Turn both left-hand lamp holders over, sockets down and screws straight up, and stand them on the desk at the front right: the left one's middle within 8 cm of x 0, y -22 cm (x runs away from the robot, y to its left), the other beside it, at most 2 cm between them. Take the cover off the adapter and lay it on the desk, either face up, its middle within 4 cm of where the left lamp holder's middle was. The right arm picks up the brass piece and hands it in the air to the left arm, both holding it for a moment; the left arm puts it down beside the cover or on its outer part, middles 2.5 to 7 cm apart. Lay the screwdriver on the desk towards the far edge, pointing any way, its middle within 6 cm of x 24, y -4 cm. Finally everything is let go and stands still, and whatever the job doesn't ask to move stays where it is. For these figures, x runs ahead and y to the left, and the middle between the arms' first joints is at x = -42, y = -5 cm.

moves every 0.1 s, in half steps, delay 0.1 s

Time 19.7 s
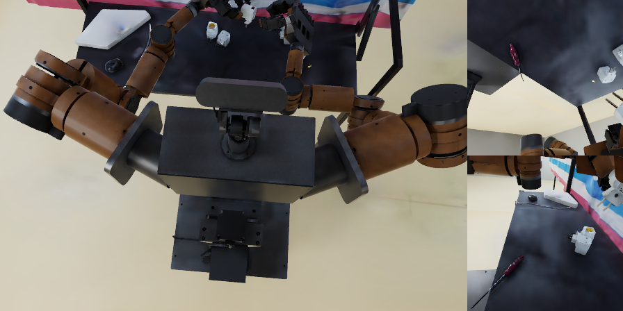C574 R529759449415545526451448430069e611759364 L506761458573548451528545585033e404767369

R494494500502498502500 L502500500500498498500e488502505
R496496500 L502500500498498496500e488502505
R498498500500500502500
R498498500 L502500500
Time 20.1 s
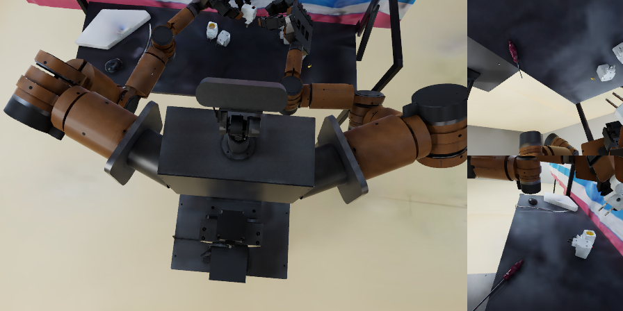C574 R528758449414543526452448429069e611757367 L507761458574546451527546584033e404768369

R496498500498500502500e499488516 L502498498498500498500
Re502486520 L502500498
R498496500502500502500
R498498500 L502500500498498496500
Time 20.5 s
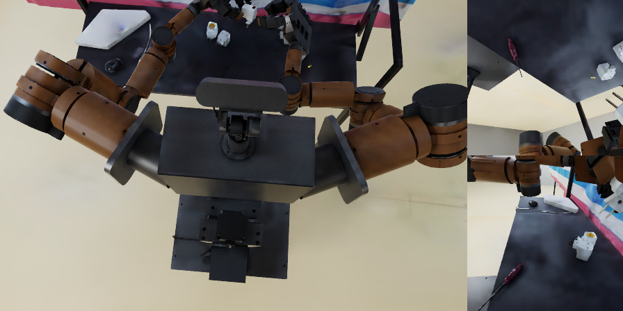C574 R527757449413542526453447429069e611756369 L507761458574545451528546584033e404767369

R496498500498500502500
R496498498 L504500498
R496498498500500504500e499488514 L502500500498498498500
R496498500e499486518 L502500500
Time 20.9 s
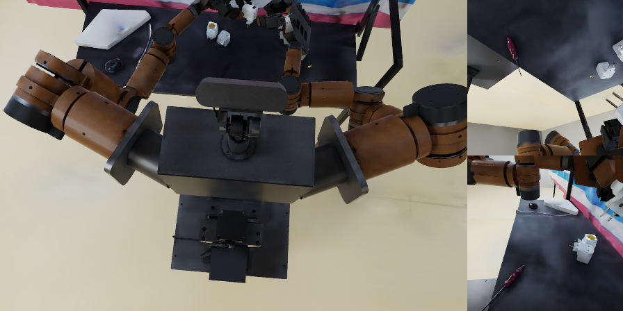C574 R527757449412540526454445430069e610756369 L507761458575544451528547584033e404768369

hold
hold
hold
hold
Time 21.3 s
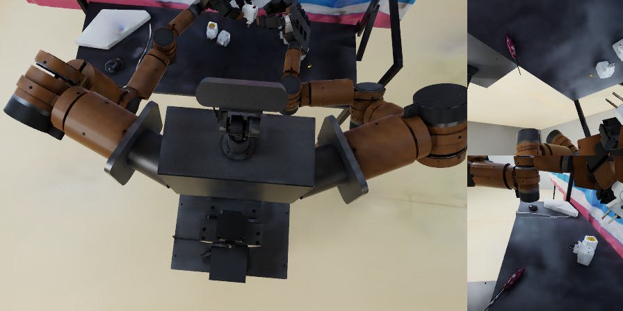C574 R526757449412539526455445430069e610754371 L507761458576543451528547584033e405768368

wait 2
R496500502
R492502505502500498500
R487502507504498498500
R483504509504498498500
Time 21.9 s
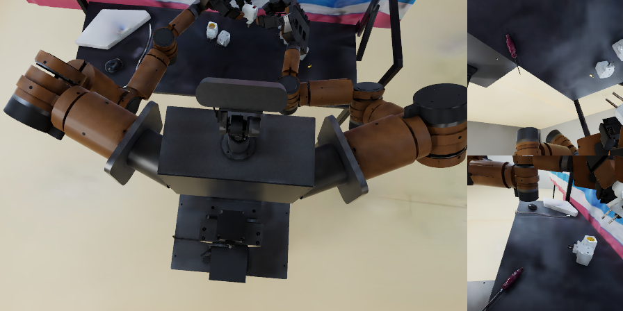C574 R525757450412540526455446429069e609753372 L507761458576543451527547584033e405768368

R483506507
R482506505e485484511
R482506505e485484511
R484504505 Le490500507
